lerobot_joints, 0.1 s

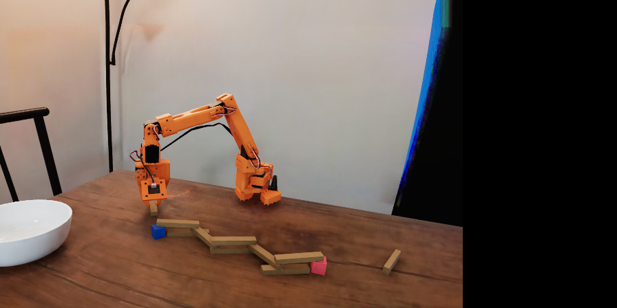R joints 55 30 -11 71 1, 135 -202 20, -3 2 -100, -54 84 3, 11. Camera 635 88 275, -94 -23 -24, -26 96 8
{"j1.pos": 54.9, "j2.pos": 30.4, "j3.pos": -10.8, "j4.pos": 71.4, "j5.pos": 1.4, "grip.pos": 10}

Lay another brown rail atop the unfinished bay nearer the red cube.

{"j1.pos": 47.3, "j2.pos": 26.3, "j3.pos": -18.4, "j4.pos": 81.6, "j5.pos": -4.0, "grip.pos": 0}
